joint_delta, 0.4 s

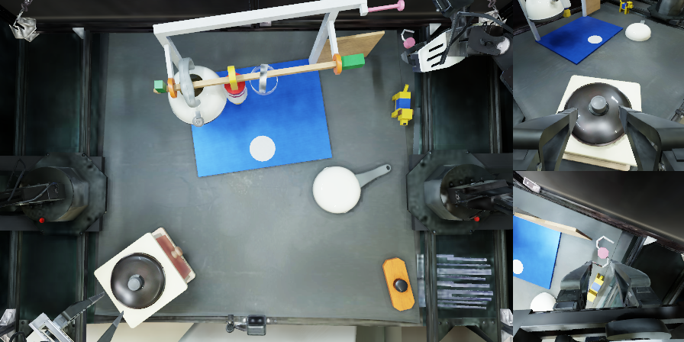R joints -79 -16 43 25 39 -27, 307 -349 129, 36 33 -87, 42 -89 -17, 33. L joints -81 7 20 45 103 -134, -221 284 185, 61 -60 -52, -70 -71 -1, 46. Camera 3 -10 870, 6 1 -100, 0 -100 -1

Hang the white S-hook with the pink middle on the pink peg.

R365472502771652158488 L500500500500500500501
